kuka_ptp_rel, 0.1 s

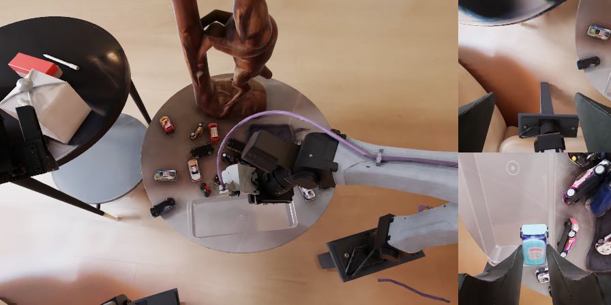R joints 51 87 61 -46 -9 -27, 180 -73 87, 7 32 -94, 98 -19 1, 25. L joints 12 85 112 -87 4 10, 274 359 319, 49 2 -87, 1 -100 -1, 87. Camera 20 75 738, 42 -11 -90, -27 -96 0

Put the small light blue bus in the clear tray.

R: PTP_REL {A1 0.00, A2 -0.05, A3 -0.06, A4 0.03, A5 0.00, A6 0.03}
R: GRIP(0.0)
